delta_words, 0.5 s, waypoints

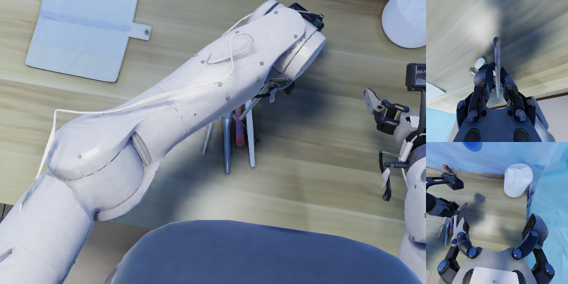R 308 825 216, 0 58 82, 100 2 -2, 121. L 107 967 268, 2 100 2, 78 -1 -63, 8. Camera 1030, 0 99 16, 100 0 0

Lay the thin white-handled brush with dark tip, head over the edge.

L up 4 away 2 tipaway 0 close 8
